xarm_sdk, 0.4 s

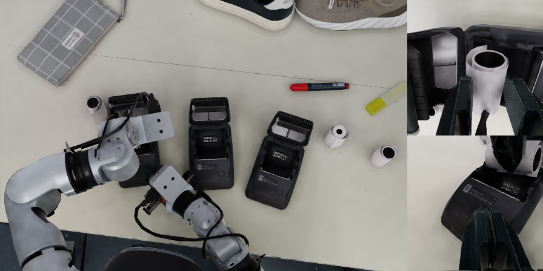R 262 104 43, 52 81 -27, 84 -54 0, 0. L 329 137 68, 36 2 -93, -87 -34 -35, 26. Camera 55 -44 915, 32 5 -95, 14 -99 0
right.set_servo_cartesian([261.7, 103.9, 43.0, -179.2, -74.4, 56.2])
right.set_gripper_position(0)
left.set_servo_cartesian([328.9, 137.4, 67.8, -159.7, -6.0, -70.8])
left.set_gripper_position(269)

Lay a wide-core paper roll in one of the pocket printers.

right.set_servo_cartesian([260.7, 100.1, 32.6, -177.9, -72.3, 54.6])
left.set_servo_cartesian([327.6, 136.5, 58.1, -159.8, -1.5, -71.3])
left.set_gripper_position(0)
